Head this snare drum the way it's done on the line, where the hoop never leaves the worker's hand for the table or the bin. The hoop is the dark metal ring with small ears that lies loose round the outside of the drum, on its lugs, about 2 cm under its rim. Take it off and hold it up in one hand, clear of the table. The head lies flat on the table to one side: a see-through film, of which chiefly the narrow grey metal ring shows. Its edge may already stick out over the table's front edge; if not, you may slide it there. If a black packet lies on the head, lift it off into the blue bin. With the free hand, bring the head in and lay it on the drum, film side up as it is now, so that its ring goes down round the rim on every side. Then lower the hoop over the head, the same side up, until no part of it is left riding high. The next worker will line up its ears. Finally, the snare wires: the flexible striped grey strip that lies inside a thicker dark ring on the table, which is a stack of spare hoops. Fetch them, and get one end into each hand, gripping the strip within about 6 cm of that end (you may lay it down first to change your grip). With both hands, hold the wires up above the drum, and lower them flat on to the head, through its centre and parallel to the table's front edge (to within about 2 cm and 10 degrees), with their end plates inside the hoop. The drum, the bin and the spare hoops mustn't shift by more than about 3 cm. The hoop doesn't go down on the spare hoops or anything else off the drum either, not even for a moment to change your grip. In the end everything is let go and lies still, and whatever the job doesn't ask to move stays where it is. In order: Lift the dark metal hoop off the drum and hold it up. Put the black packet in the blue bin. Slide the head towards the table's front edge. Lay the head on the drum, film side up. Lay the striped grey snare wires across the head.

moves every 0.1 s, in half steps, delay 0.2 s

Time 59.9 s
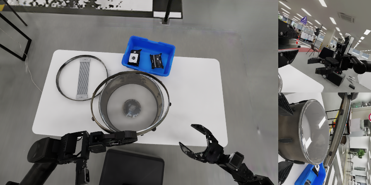C574 R548661251426526562564500577092e606615133 L497636245599501515504593464024e384647174

L502564482518498502490
L500562486516500502490
L501562488516500502490
L501562492516498502490
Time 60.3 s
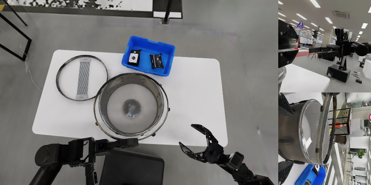C574 R548661251426526562564500577092e606615133 L498651239599501515502598480024e389650168

L502562496516498502490
L500558498514498502490
L500556498514500502490
L500542500510500501490
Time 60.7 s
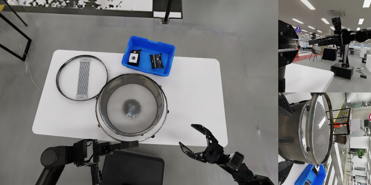C574 R548661251426526562564500577092e606615133 L499663237599501515501600493024e394652165

L500526500506498501490
L502512500
L500504502
hold
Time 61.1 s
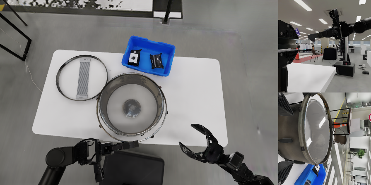C574 R548661251426526562564500577092e606615133 L498670236599501515500600500024e397653165

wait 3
L501510506502500500490
L499518510504500500490
L500522514506500501490
L500522514508500501490
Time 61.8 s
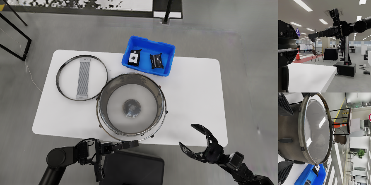C574 R548661251426526562564500577092e606615133 L498671237599500516500600501024e397654165

L498514518502500500490
L498504518
L499500512496500500490
L499492510494500499490
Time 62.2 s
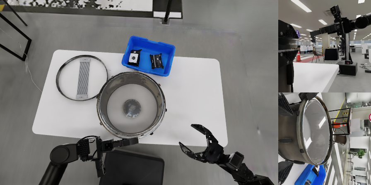C574 R548661251426526562564500577092e606615133 L498675240599500516499600504024e398655168

L499488512492500499490
L501494506
L502504500
L502506498
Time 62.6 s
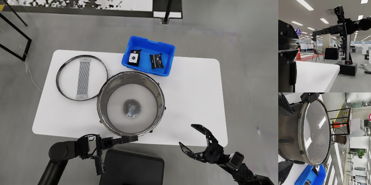C574 R548661251426526562564500577092e606615133 L498674243599501516499600499024e398655170

hold
hold
hold
L502500500500500500514
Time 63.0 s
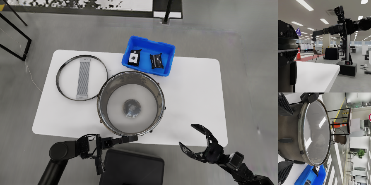C574 R548661251426526562564500577092e606615133 L498674243599500516500600499024e398655170

hold
L500498498500500500511
L500498500500500500505
L503498490
L504498479
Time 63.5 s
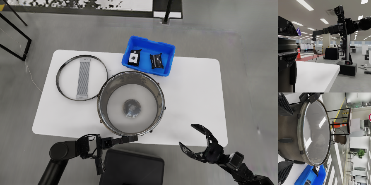C574 R548661251426526562564500577092e606615133 L498675243599500516500600499035e398655169

L498500468
L492502463
L490504469
L491504477
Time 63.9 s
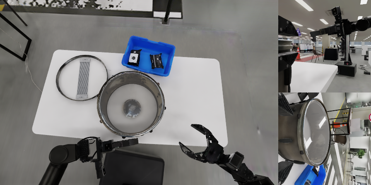C574 R548661251426526562564500577092e606615133 L498674238599500516500600499036e397654166

L495502489
L496502496
hold
hold
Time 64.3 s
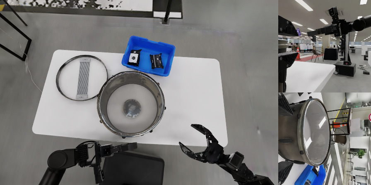C574 R548661251426526562564500577092e606615133 L497674234599500516500600499036e396652162

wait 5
L476500505491492495507
L453500510483484492507
L419504517471472489517
L398504522462464484514
L386510521458460483522
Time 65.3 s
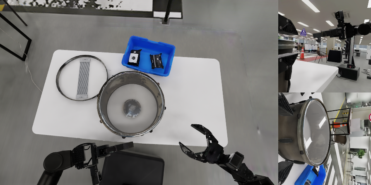C574 R548661251426526562564500577092e606615133 L490674236597497524505599491042e394649158

L384510522458458485516
L384510524458458485522
L388510525458458483516
L397518536458458483520
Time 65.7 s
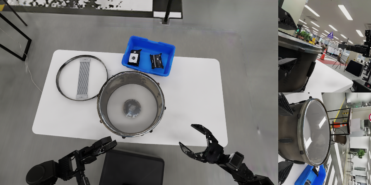C574 R548661251426526562564500577092e606615133 L467674241585497552523592467065e391640146

L405522545458458483514
L418526558459458481509
L427528565459458481500
L440532575459460481500
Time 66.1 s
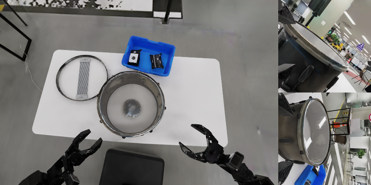C574 R548661251426526562564500577092e606615133 L446678250565507575547575453086e391632138

L449534582461462480500
L459530583468464482500e508528519
L463526581470466483500e503534530
L469524576470470485500
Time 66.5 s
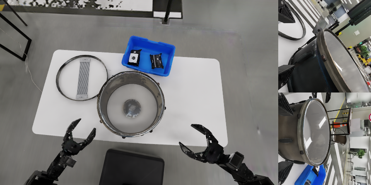C574 R548661251426526562564500577092e606615133 L432686266543525587570552451088e394634137

L470520574472470485500
L470520574474472485500
L472520572476472485500e504552570
L470520574476470485500e504552584
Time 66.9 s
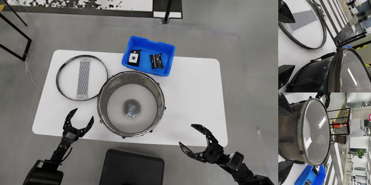C574 R548661251426526562564500577092e606615133 L424693281525542587585534459088e396642144

L470520574474472485500
L469520580472470485500
L462522585472468485500
L466522585472468483500
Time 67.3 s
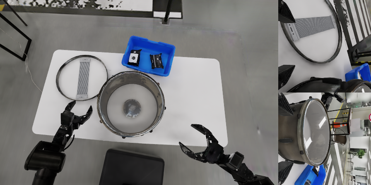C574 R548661251426526562564500577092e606615133 L416700294511558581595518474088e399653162

L463524583472468483500
L472516570478474486500
L478512557483480490500
L488510538487486491500e504490568
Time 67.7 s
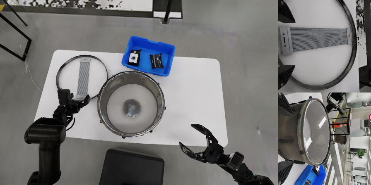C574 R548661251426526562564500577092e606615133 L408706309501573568600505494088e407660188

L495504529493490493500e497490547
L495504513496496496500
L503502506
hold
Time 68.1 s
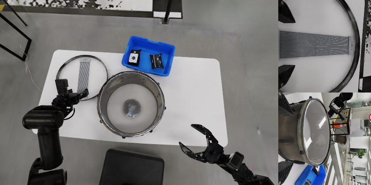C574 R548661251426526562564500577092e606615133 L405708315498579562600500503088e409659201

L504500502
L504500502
L504500502
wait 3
L502506500
L502512500
L500512498
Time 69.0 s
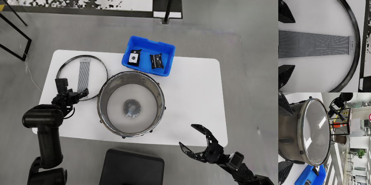C574 R548661251426526562564500577092e606615133 L405709316499579561600499503088e409659202

L500514496
L500516496
L500514496e485496492
L500516496e483496492
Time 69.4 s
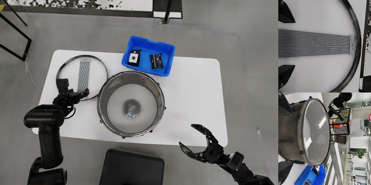C574 R548661251426526562564500577092e606615133 L406710316499579561600499503088e408659202

L496516496
L499516494
L500514496
L500516498
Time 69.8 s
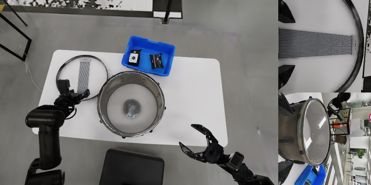C574 R548661251426526562564500577092e606615133 L405713316499579561600499503088e407659201

L500514496
L498512496e487496493
L498510498e485496494
L496512496
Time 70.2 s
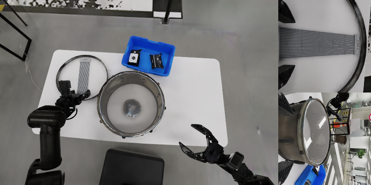C574 R548661251426526562564500577092e606615133 L406715316499579561600499503088e406659200

L500512496
L500512496
L500510498
L500510498
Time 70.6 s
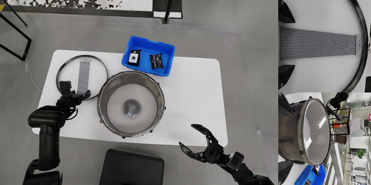C574 R548661251426526562564500577092e606615133 L406717316499579561600499503088e405658200

L500514496
L500500500500500500500
L500500500
hold
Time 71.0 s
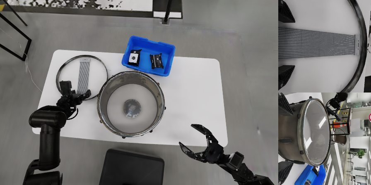C574 R548661251426526562564500577092e606615133 L406717317499578562600499503089e405658200

hold
L499496494500500500460
L501490488500500500460
L501494490500500500460
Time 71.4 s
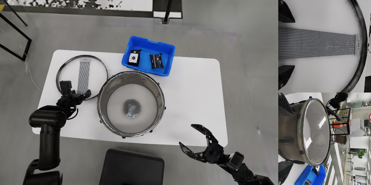C574 R548661251426526562564500577092e606615133 L406717317499578562600499503087e405658200

L503502494500500500460
L502502498500500500460
L502502498498500500460
hold
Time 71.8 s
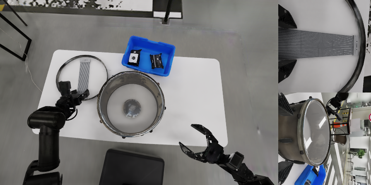C574 R548661251426526562564500577092e606615133 L405715316499578563600499503068e405659199

L500504498
hold
hold
hold
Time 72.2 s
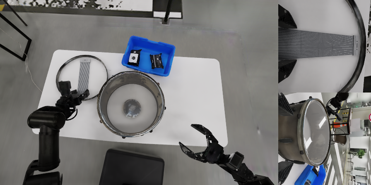C574 R548661251426526562564500577092e606615133 L406715316499578562600500503068e405658199

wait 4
L500478502502500500490
L501454508
L498426518506500501490
L497408527508502501490
L499394524516506500490
L495382525526510499490
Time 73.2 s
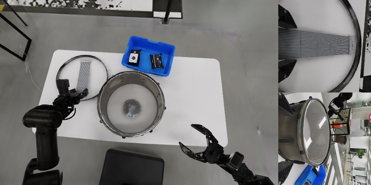C574 R548661251426526562564500577092e606615133 L406708316499579562600500502068e404658201

L496380519530514499490e445480476
L494378517530514499490e441476475
L497376510530516500490
L507378505530518500490
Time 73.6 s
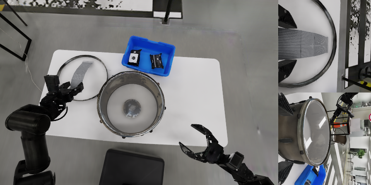C574 R548661251426526562564500577092e606615133 L407686320506568573600498493068e398655199

L517388492526528497490
L522394483521538493490
L523400475519540494490
L529402470519540494490
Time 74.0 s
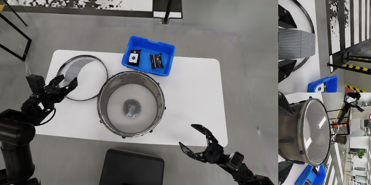C574 R548661251426526562564500577092e606615133 L410664319523554581597497475068e387650194

L538410467519542494490
L541414469519542494490
L548432466516542496490
L555446467514542498490
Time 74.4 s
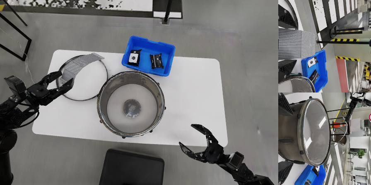C574 R548661251426526562564500577092e606615133 L418646313551541576584497446068e377641189

L567466466508544501490
R498500502 L574480465502544504490
R484500520500490496500 L585490466500546504490
R472502535497480494500 L589494466500548504490
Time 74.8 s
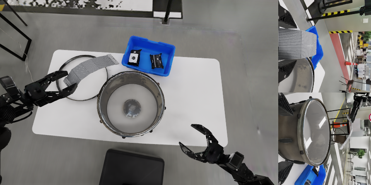C574 R548661251426526562564500577092e606615134 L431637305573536558563499422068e371634190

R469498546499476494500 L590500463500548504490
R469502546497476494500 L592500463500548504490
R468502550497476494500 L592500463500548502490
R464496555499476494500 L591498465500548502490
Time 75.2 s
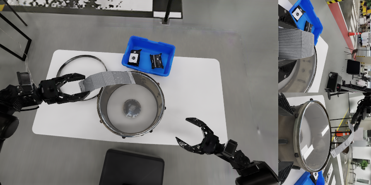C574 R543662257419529551553500585092e610615147 L449638297587539530533500406068e369628200

R459494563499472494500 L573510471501544506490
R456494570499470494500 L558518477503540506490
R452494576499468492500 L533538486502522520490
R449494578499464492500 L511556493504508534490
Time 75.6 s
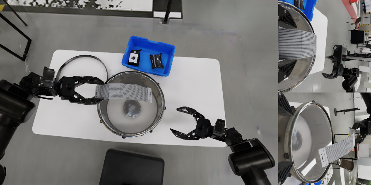C574 R535663268412534533535500594092e606627164 L465640290591542500500499400068e372624214

R458492569499470494500 L492560497507504539490
R467496558499478494500 L484566498504502538490
R480500539499486494500 L486556498503502526490
R485498526500490498500 L494544497504502516490
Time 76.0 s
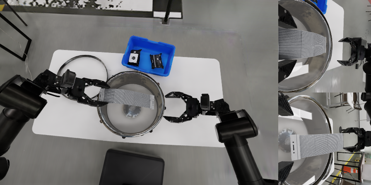C574 R525662281409539512513500599092e596635188 L465653289579562495495499400068e374623220

R495500513 L498530498503502508490
R498500504 L500518500
L502506502
hold
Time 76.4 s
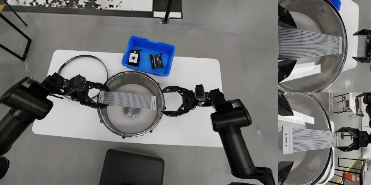C574 R523662285409540506507500600092e592634196 L464662289572570495494499400068e374622221

L504496500
L502496500
L502496500
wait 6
R484512502
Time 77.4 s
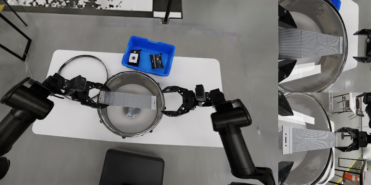C574 R523662285409540506507500600092e591635197 L464663289572570495494500400068e374623221

R468524504
R458528503500498500495
R464526502498498500495
R474518503
R480514504
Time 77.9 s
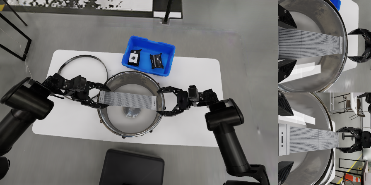C574 R517666286409541505506500600091e589636198 L464663289572570495494500400068e374623221

R484514504
R484514502
R488510501
R492512501
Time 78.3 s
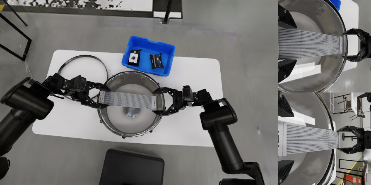C574 R513669286409541505506500600088e587638199 L464663289572570495494500400068e374623221

R494514501
R496512500
R502508500500502500479
R506506501500502500479
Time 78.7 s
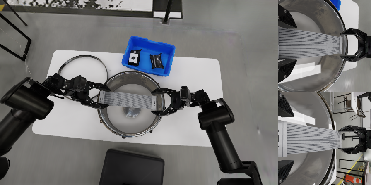C574 R512671286409541505506500600088e586638199 L464663289572570495494500400068e374623221

R506504499500500500460
R504504500500500500460
R502504500500500500460
R502504500500500500460
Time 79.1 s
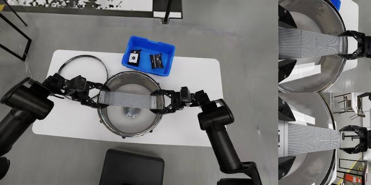C574 R512672286409541505506500600074e585639199 L464662289572570495494500400068e374623221

R502504500498500500460
hold
hold
hold
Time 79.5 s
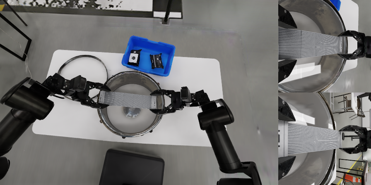C574 R512672286409540505506500600074e586638199 L464663289572570495494500400068e374622221

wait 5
R504476500499502488490 L504486500
R508448497497502478490 L506470501
R510428501501500474490 L511460505
R508428503501500474490 L511460505
R506428501501500474490 L510460503
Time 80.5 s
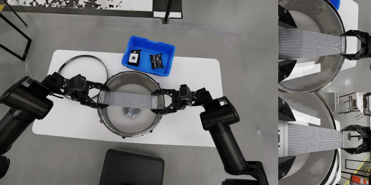C574 R514666286413549505506501600074e589635200 L465660288571570494494498400068e375622222

R504426502501500476490 L510460503
R502454502500500486490 L506474503
R498482502 L504490504
hold
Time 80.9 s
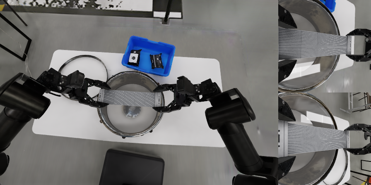C574 R516653286423564505506501600074e593626204 L466652288571570495493499400068e375620224

hold
R498522500500500504490 L502524502
R498544500501500506490 L502546502
R498560496499500508490 L502562500
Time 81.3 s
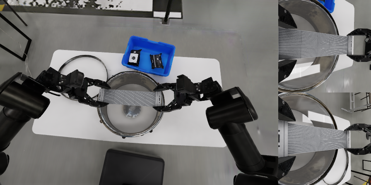C574 R516652286424564505506500600074e593625205 L466652289572570495493500400068e375620224

R498554498501500506490 L500558500
R498536498 L500538500
R496526498500500504490 L500530500
R496526500 L500530502
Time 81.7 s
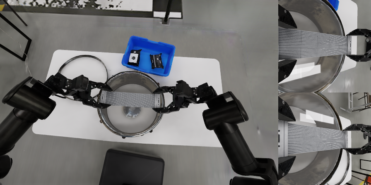C574 R516663286421562505507500600074e592630202 L466662289572570495493500400068e376623222

R498526498498500504490 L500532500
R496520500 L500526502
R496516500500500504490 L500520502
R498514500 L500516502
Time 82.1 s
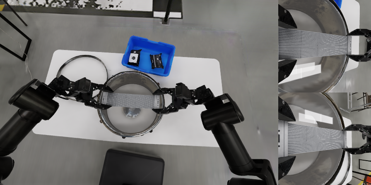C574 R516668286420560505507500600074e591632201 L466667289572570495493500400068e376625221

R498514500 L500516502
R498514500500500504490 L498518502
R498514500 L498518502
R498508498 L498512500
